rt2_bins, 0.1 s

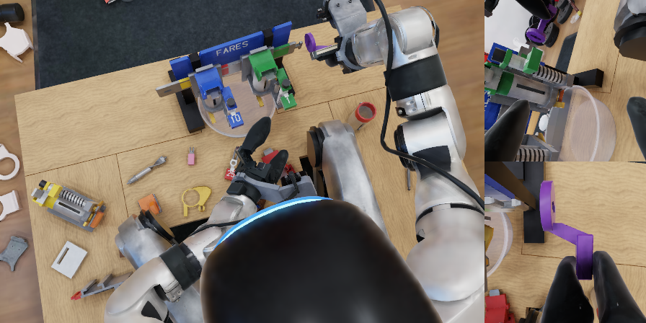R 360 -249 330, 39 -2 -92, -5 -100 0, 12. L 268 -89 304, 63 -72 -27, -54 -16 -83, 84. Camera 118 34 942, 21 -9 -97, -38 -92 0

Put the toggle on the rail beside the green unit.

0 128 128 128 128 128 128 255 130 129 128 129 120 130 0
